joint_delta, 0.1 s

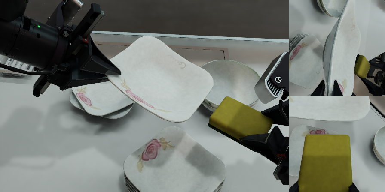R joints 10 63 63 -49 -33 -38, 272 -168 228, 43 62 -66, 84 -54 4, 47. L joints -25 87 89 -49 33 -50, 326 52 272, 26 -74 -62, 10 -61 78, 10. Camera -25 -28 609, 67 5 -74, 8 -100 0

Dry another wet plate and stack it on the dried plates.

R491472425658462503455 L516480486534534454490
